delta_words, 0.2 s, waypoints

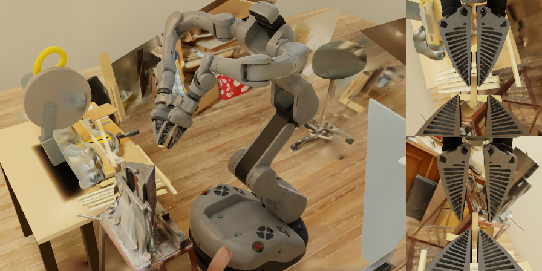R -185 1076 1518, -3 42 -91, -81 -55 -23, 10. L -164 1059 1485, -52 84 -17, 81 54 23, 44. Base. Camera 1320, 0 56 83, 100 0 0

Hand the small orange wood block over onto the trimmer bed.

R close 6 L tipaway 0 close 1 B500500500
